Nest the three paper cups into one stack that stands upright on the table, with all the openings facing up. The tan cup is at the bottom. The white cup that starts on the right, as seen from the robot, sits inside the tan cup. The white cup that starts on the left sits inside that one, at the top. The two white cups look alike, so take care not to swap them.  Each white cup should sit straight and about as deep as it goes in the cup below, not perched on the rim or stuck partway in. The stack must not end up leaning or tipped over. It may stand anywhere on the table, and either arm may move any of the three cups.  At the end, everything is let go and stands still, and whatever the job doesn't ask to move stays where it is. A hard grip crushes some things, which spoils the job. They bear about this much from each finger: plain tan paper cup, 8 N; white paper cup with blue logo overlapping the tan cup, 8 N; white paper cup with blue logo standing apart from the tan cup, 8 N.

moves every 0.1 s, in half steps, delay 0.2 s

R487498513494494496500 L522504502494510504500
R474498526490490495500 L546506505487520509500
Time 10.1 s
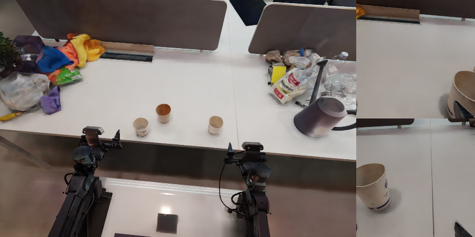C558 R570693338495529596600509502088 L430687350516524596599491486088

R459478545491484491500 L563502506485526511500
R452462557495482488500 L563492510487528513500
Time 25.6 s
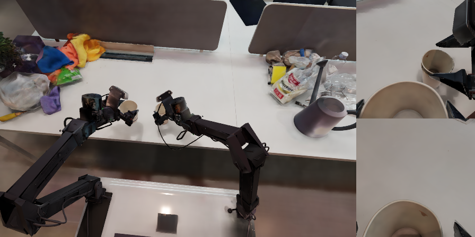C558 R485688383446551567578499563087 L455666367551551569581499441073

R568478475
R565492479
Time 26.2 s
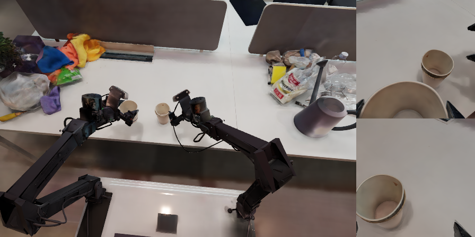C558 R505681377447551568579499561087 L455666367551551569581499441073

R543496485
R535496486
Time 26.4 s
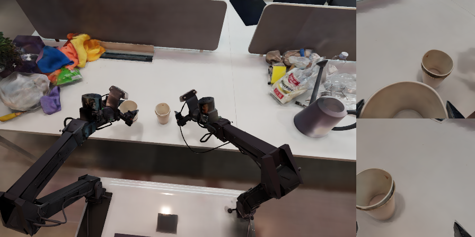C558 R511680377447551568579499561087 L455666367551551569581499441073

R527498488
R519500489
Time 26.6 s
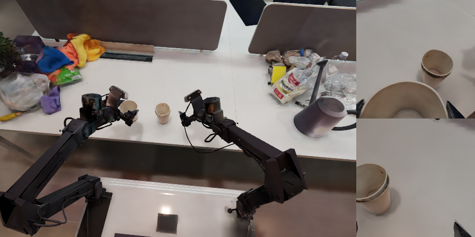C558 R515679376447551568579499561087 L455666367551551569581499441073

R509502491
R507502491
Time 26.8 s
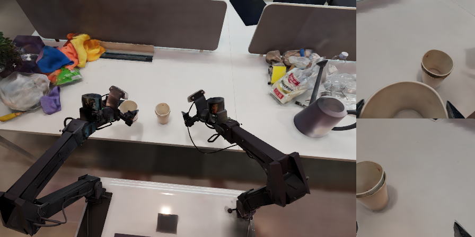C558 R518678375447551568579499562087 L455666367551551569581499441073

R509502491
R513502491
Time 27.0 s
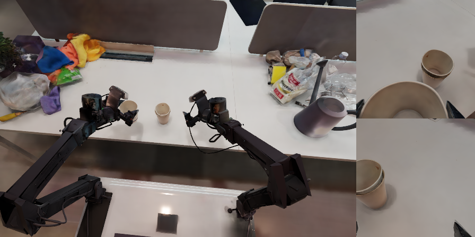C558 R518678375447551568579499562087 L455666367551551569581499441073

R513502491
R513502491
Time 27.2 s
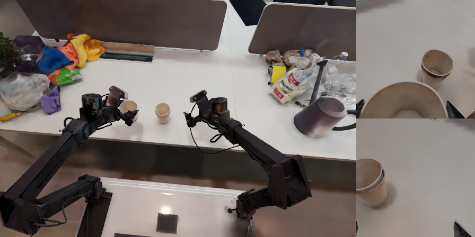C558 R519678375447551568578499562087 L455666367551551569581499441073

R507502491
R502502494
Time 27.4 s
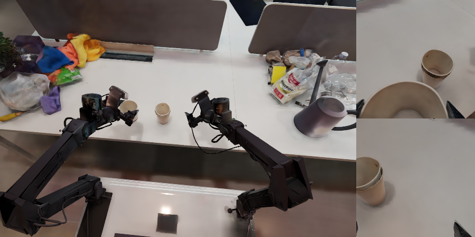C558 R521678375447551568579499562087 L455666367551551569581499441073

R498504494
R498502494
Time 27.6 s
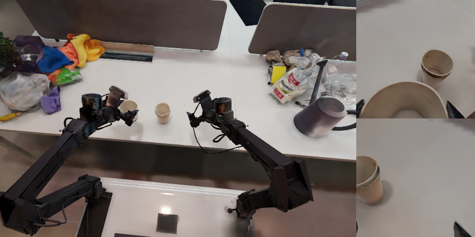C558 R522678374447551568579499562087 L455666367551551569581499441073

R496502494
R496502494
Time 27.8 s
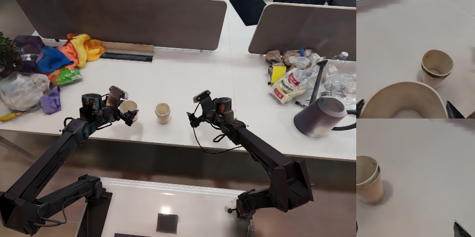C558 R522678374447551568579499562087 L455666367551551569581499441073

R496502494
R496502494
R496502494
R496502494
R496502494
R498502496
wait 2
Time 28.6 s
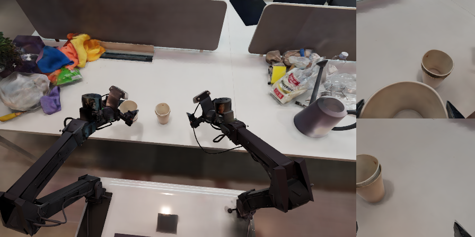C558 R522678374447552567578500563087 L455666367551551569581499441073

hold
L525500516
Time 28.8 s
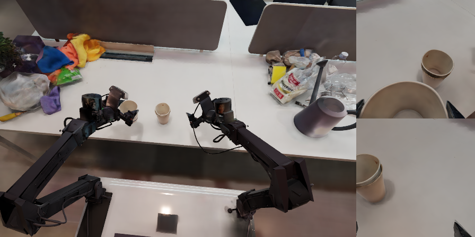C558 R521678374446552567578499563087 L455666367551551569581499441073

L552502530
L563496542
L561490546504494498500
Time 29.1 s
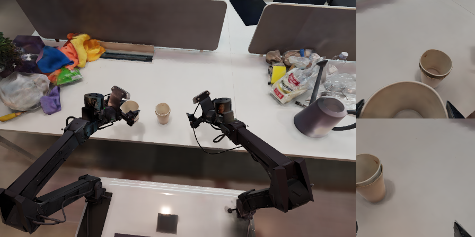C558 R521678374446552567578500563087 L460668368552553567579498439073

L563488546506494498500
L565490546504494498500
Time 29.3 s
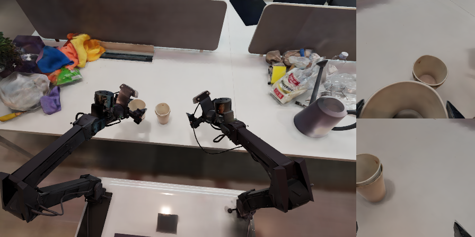C558 R521678374446552567578500563087 L466668372552553567579499439073

L540488533504494498500
L540490533504496498500
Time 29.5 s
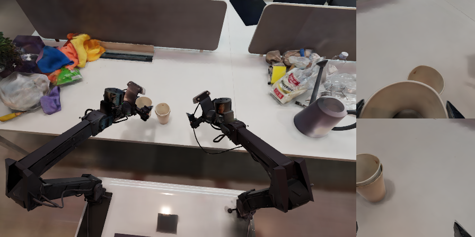C558 R522678374446552567578500563087 L473669376552553567580499439073

L551492539
L546492533
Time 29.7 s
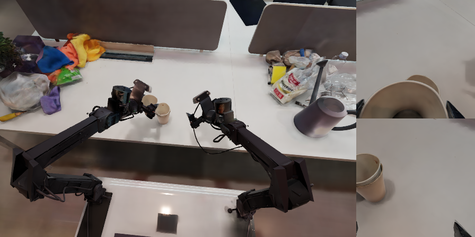C558 R522678374446552567578500563087 L476668378552553567580498440073

L536494528504496500500
L534496528504494500500
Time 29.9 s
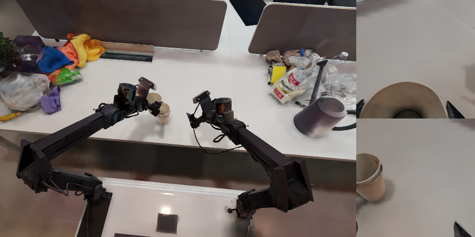C558 R522678374446552567578500563087 L482669380553553567579498439073

L528504524
L519508519
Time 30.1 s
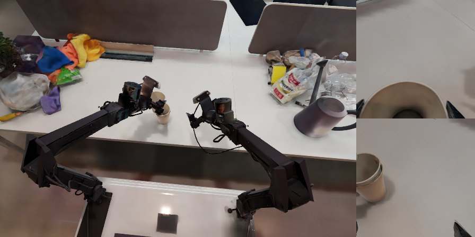C558 R522678374446552567578500563087 L485669383552553567580499440073

L509512515
L507516512
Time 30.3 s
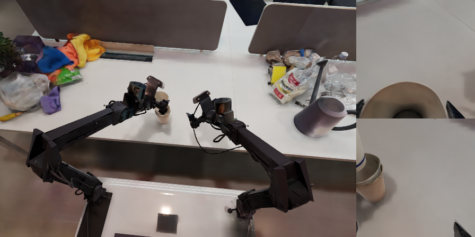C558 R522678374446552567578500563087 L487671384551553567580499440073

L501532508
L500546506
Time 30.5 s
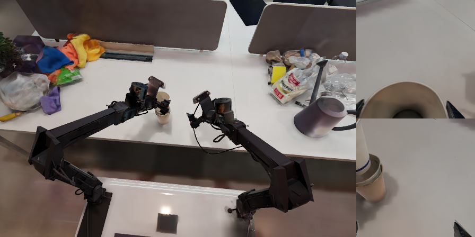C558 R522678374446552567578500563087 L488673384551552568580499440073

L498550506
L499542508
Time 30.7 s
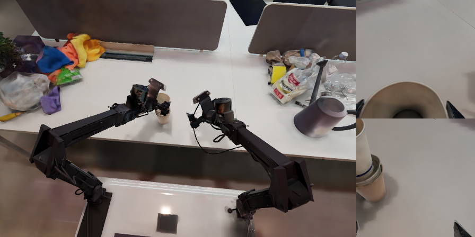C558 R522678374446552567578500563087 L488678384551553568580499440073

L499532508
L501514508
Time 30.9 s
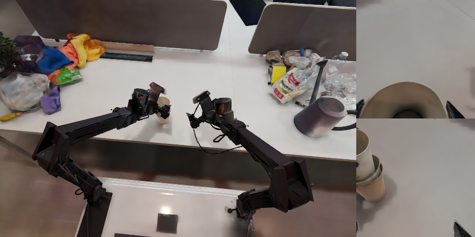C558 R522678374446552567578500563087 L488684384551553568580499440073

L500510506
L498512506
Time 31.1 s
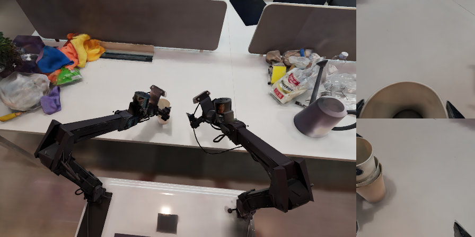C558 R522678374446552567578500563087 L488686384551553568580499440073

L496518506
L498514506
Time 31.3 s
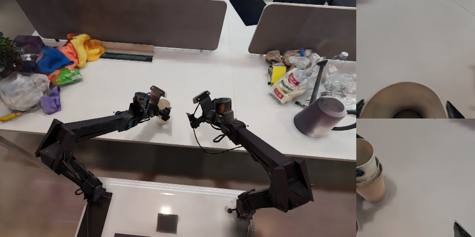C558 R522678374446552567578500563087 L488687384551552568580499440073

L498512506
L498512506
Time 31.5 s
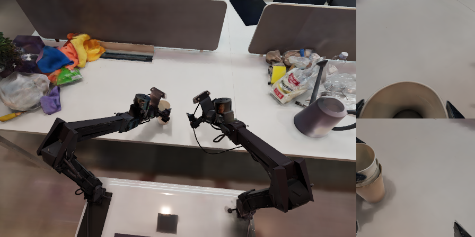C558 R522678374446552567578500563087 L488689384551552568580499440073

L498512506
L498508504
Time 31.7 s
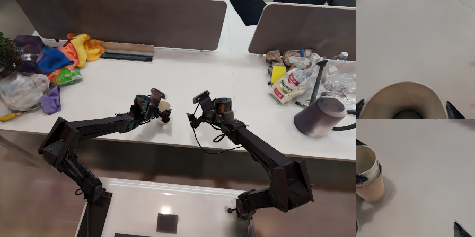C558 R522678374446552567578500563087 L488690384551552568580499440073

L498502504
L498498506
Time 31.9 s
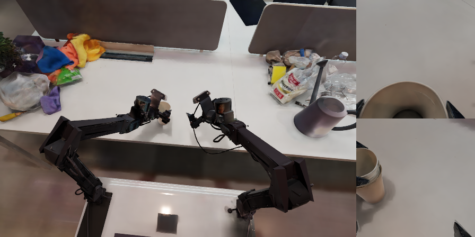C558 R522678374446552567578500563087 L488691384551552568580499440073

L496498506
L496498504
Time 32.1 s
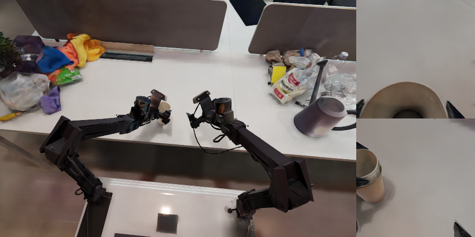C558 R522678374446552567578500563087 L488691384551552568580499440073

L498498504
L498498504
L496498504
L496498504
L498498504
L498498504
L496498504
L496498504
L498498504
L498498504502498500515
L496496504502498500515
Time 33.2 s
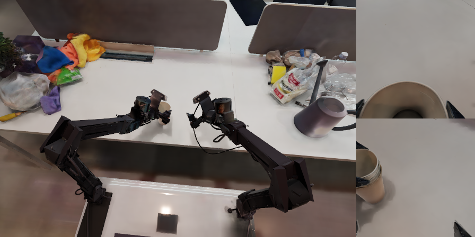C558 R522678374446552567578500563087 L488691384551552568580499440073

L490484495502498500510
L483472485
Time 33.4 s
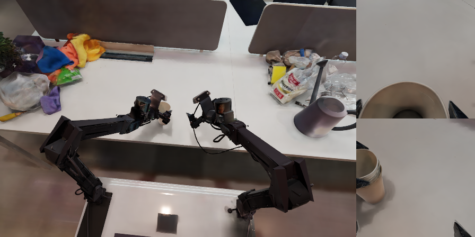C558 R522678374446552567578500563087 L488691384551552568580499440086

L470448468
L461436455
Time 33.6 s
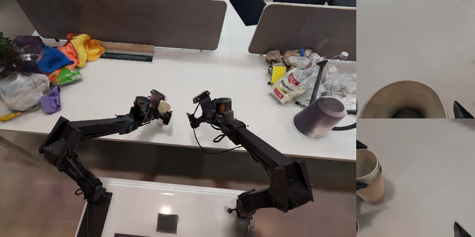C558 R522678374446552567578500563087 L487689383552552568580499440087

L456432449
L456436447
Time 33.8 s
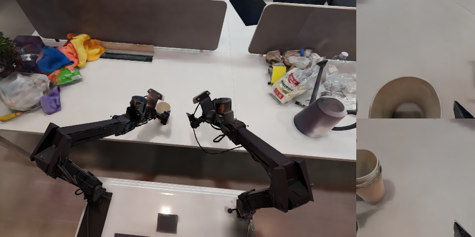C558 R522678374446552567578500563087 L484682379552550569580499440087

L465454456
L474466468
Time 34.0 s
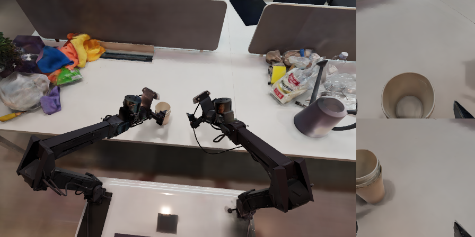C558 R522678374446552567578500563087 L480675374552550569580499440087

L485484485
L492492497
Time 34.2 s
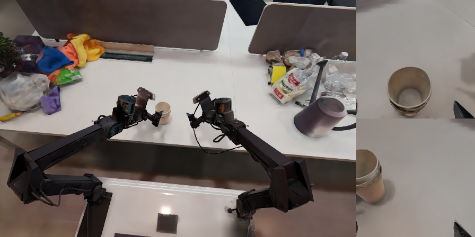C558 R522678374446552567578500563087 L478672370552551569580499440087

L496498502
L498496502
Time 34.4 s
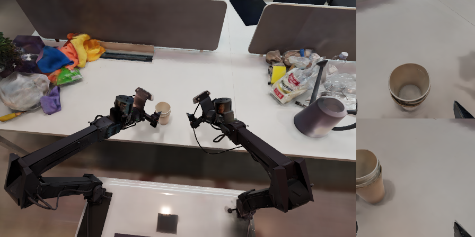C558 R522678374446552567578500563087 L477671370552552568580499440087

L498496502
L498496502
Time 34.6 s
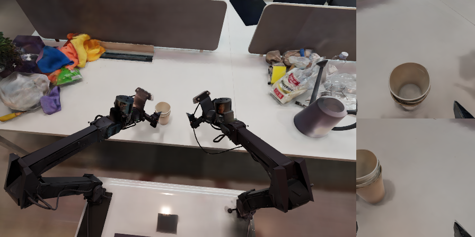C558 R522678374446552567578500563087 L477671369552552568580499440087

L498496502
L498496502
L498496502
L498496504
L498496504
L498496502
L498496502
L498496502
L498496502
L498496502
L498496502
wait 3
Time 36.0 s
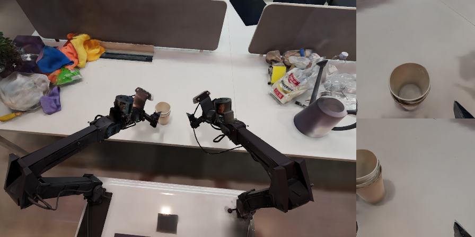C558 R522678374446552567578500563087 L477671370552551568580499440087

hold
hold
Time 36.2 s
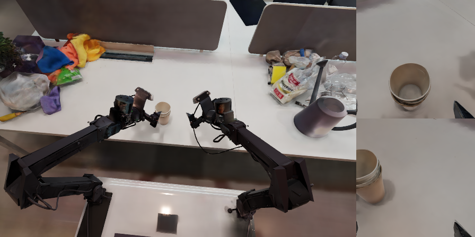C558 R522678374446552567578500563087 L477671370551551569580499441087

hold
hold
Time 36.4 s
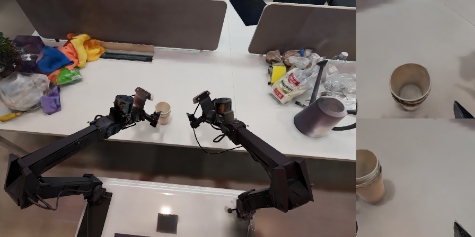C558 R522678374446552567578500563087 L477671370551551569580499441087

done
